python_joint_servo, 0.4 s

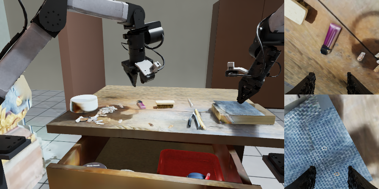R joints 1 103 67 -47 -19 -62, 343 -338 59, 12 33 -94, 90 -44 -3, 39. L joints -50 132 123 -69 -14 88, 350 47 109, 30 1 -95, -64 74 -20, 39. Camera -409 -67 287, 95 12 -29, 13 -99 0
right.servo_j([0.017, 1.793, 1.172, -0.812, -0.332, -1.079])
right.gripper.move(0.039)
left.servo_j([-0.879, 2.304, 2.148, -1.212, -0.238, 1.543])
left.gripper.move(0.039)

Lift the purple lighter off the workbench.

right.servo_j([0.043, 1.676, 1.260, -0.975, -0.332, -1.050])
right.gripper.move(0.040)
left.servo_j([-0.905, 2.414, 2.225, -1.250, -0.280, 1.737])
left.gripper.move(0.038)
